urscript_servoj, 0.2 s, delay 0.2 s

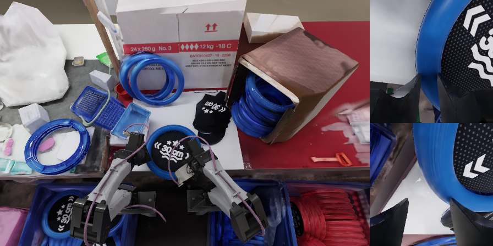R joints 27 55 30 -54 -1 -98, 164 -144 50, 17 10 -98, 81 56 19, 56. L joints -14 59 30 -36 -1 -35, 194 124 49, 42 -8 -90, 31 -92 23, 23. Camera -122 -49 995, 48 -2 -88, -3 -100 1
servoj([0.4717, 0.9555, 0.5211, -0.9421, -0.0123, -1.7094]) # right
rq_move(92) # right
servoj([-0.2475, 1.0250, 0.5226, -0.6295, -0.0243, -0.6098]) # left
rq_move(189) # left

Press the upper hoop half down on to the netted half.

servoj([0.4850, 0.9439, 0.4616, -0.9187, -0.0248, -1.7201]) # right
rq_move(90) # right
servoj([-0.2392, 1.0229, 0.4718, -0.6025, -0.0209, -0.5993]) # left
rq_move(191) # left
